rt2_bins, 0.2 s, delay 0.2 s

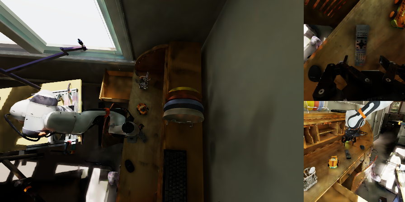R 624 -236 120, 3 -2 -100, 84 55 1, 84. Camera 739 -320 1270, 3 28 -96, 99 -13 0

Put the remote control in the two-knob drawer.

0 128 128 128 128 129 128 1
